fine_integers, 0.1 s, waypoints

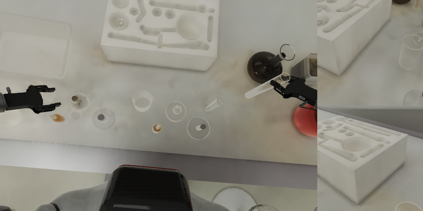R 417 -422 214, 60 51 -61, 65 -76 0, 30. L 282 340 185, 35 -60 -72, -86 -50 0, 49. Camera 154 12 854, 20 -4 -98, 9 -99 6
41738,-42221,21383,-24163,-9020,-11823,2992,28154,33951,18492,22624,-12988,9092,4895

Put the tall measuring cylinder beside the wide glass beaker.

41746,-42236,22626,-24215,-8984,-11800,1616,28142,33964,18436,22631,-13001,9092,5034
